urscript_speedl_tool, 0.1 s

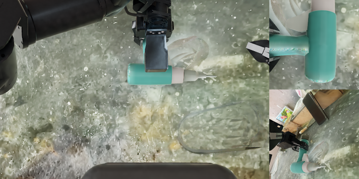R 201 649 217, -65 55 53, -34 41 -84, 0. L -6 825 305, -8 100 -2, -100 -8 0, 41. Camera 857, -5 98 21, 100 6 0

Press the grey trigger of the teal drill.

speedl(in_tool([0.000, 0.000, 0.000, 0.00, 0.00, 0.00]), a=5) # right
rq_move(255) # right
speedl(in_tool([0.000, 0.002, 0.004, 0.00, -0.02, -0.04]), a=5) # left
rq_move(255) # left
